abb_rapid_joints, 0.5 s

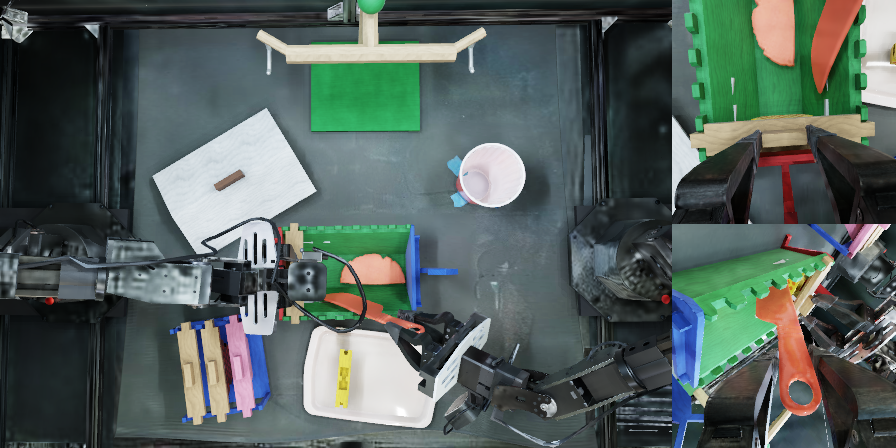R joints 35 -3 41 -79 48 -12, -88 -70 151, 34 78 -53, -40 62 67, 21. L joints -4 -6 32 3 36 -7, -18 85 109, 0 -43 -90, -100 0 0, 33. Camera 5 0 900, 7 2 -100, -1 -100 -2
T_ROB_R: MoveAbsJ [35.3,-3.1,41.0,-79.5,48.0,-12.2], vmax, fine, tool0;
T_ROB_R: g_MoveTo 21.2;
T_ROB_L: MoveAbsJ [-3.7,-5.7,32.1,2.9,36.3,-6.7], vmax, fine, tool0;
T_ROB_L: g_MoveTo 33.2;

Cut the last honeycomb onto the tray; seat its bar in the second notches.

T_ROB_R: MoveAbsJ [32.5,-2.2,41.0,-81.7,44.2,-13.5], vmax, fine, tool0;
T_ROB_R: g_MoveTo 0.0;
T_ROB_L: g_MoveTo 0.0;
